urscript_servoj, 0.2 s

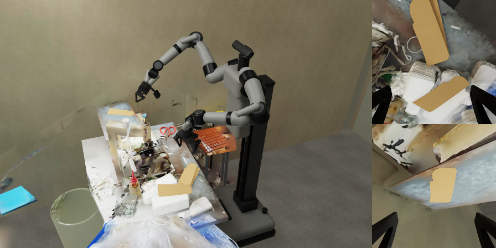R joints 21 133 25 -117 -22 -18 -36, 500 -399 264, 44 -26 -86, 50 87 -2, 89. L joints -55 67 -63 -124 -25 -9 -75, 364 161 231, 0 0 -100, -57 82 0, 89. Camera 812 1451 1320, -27 -78 -56, -95 32 0
servoj([0.3700, 2.3223, 0.4450, -2.0416, -0.3918, -0.3098, -0.6261]) # right
rq_move(4) # right
servoj([-0.9518, 1.1766, -1.0940, -2.1630, -0.4316, -0.1558, -1.3177]) # left
rq_move(2) # left

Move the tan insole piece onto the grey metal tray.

servoj([0.3724, 2.3222, 0.4441, -2.0395, -0.3950, -0.3185, -0.6250]) # right
rq_move(1) # right
rq_move(0) # left
